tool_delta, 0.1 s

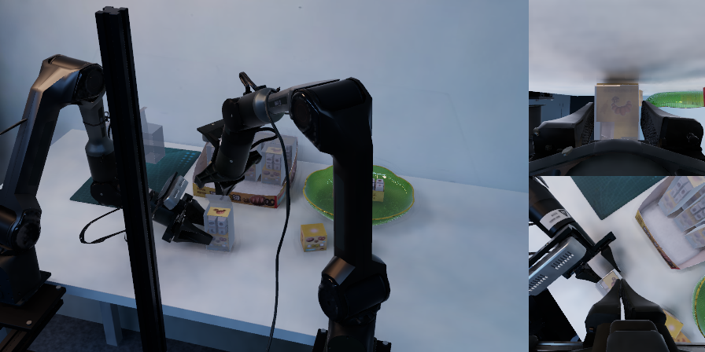R -86 679 1060, -23 93 29, 77 -1 64, 0. L -114 765 1046, 90 40 -16, 18 -1 98, 47. Camera 803, 0 52 86, 100 0 0

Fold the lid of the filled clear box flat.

R489485508501501501500 L504501500499502499490
